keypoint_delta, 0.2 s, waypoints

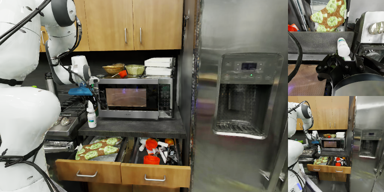R -362 360 998, 2 98 20, -100 0 10, 51. Camera 498, -1 27 96, 100 2 0

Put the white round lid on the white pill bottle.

R499516505458500505539499496
